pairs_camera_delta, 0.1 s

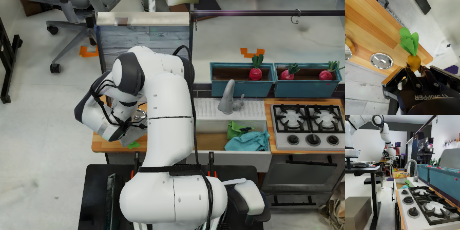R -224 67 1774, -23 36 90, -76 52 -40, 27. Camera 1508, 0 -60 -80

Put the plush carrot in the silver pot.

position x=+43 y=-34 z=-20 rotation rx=+0.1 ry=+8.7 rz=+10.8 grip=-27
